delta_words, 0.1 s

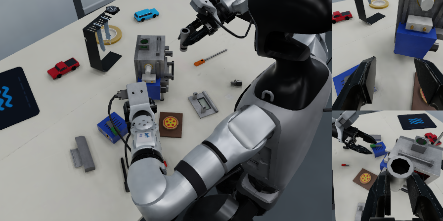R 48 488 624, -81 49 -32, -38 -2 93, 22. L -77 598 495, -18 41 89, 98 -2 21, 50. Camera 711, 0 79 61, 100 0 0

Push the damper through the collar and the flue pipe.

R left 20 up 20 away 5 tipnear 1 cw 2 tipright 1 close 22 L left 12 down 10 near 19 tipnear 3 ccw 6 tipright 2 close 6
